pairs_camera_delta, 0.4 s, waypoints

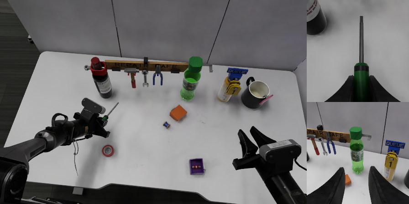R 241 81 622, -26 -70 67, 97 -21 16, 26. L -191 73 914, 33 -7 94, 84 48 -26, 17. Camera 938, 0 -46 -89

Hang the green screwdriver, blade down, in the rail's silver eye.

R: rotation rx=-0.1 ry=+0.1 rz=-0.1 grip=+1 | L: position x=-16 y=-45 z=-43 rotation rx=+0.9 ry=+3.4 rz=-29.8 grip=-16
